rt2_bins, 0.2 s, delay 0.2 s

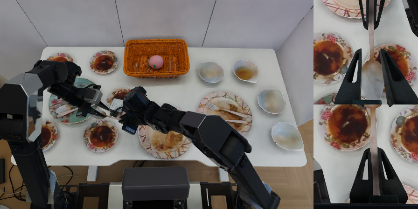R 288 126 119, 19 67 -72, 96 -27 0, 11. L 306 186 151, -18 -68 -71, -96 26 -1, 26. Camera 2 -2 856, 43 -1 -90, -1 -100 0

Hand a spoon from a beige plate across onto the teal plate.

0 128 128 129 127 129 128 255 127 126 123 128 128 128 194
